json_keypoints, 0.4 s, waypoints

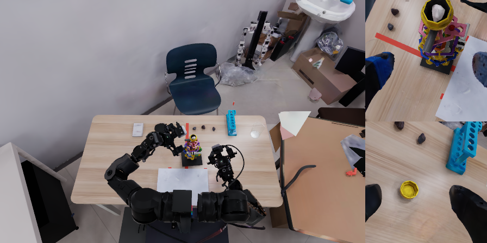R 366 -173 148, 87 3 -49, 24 -90 37, 63. L 346 33 299, 38 -60 -70, -90 -40 -15, 79. Camera -139 9 1249, 53 2 -85, 1 -100 -2
{"right": {"points": [261.4, -176.9, 205.8, 356.4, -135.6, 132.3, 376.1, -210.5, 162.7]}, "left": {"points": [300.4, 104.5, 383.8, 301.3, 12.8, 291.8, 391.3, 52.4, 307.0]}}

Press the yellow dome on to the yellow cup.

{"right": {"points": [290.8, -160.7, 186.1, 380.8, -132.5, 101.1, 377.5, -214.8, 110.8]}, "left": {"points": [300.5, 104.5, 383.9, 301.2, 12.8, 291.8, 391.4, 52.4, 307.0]}}
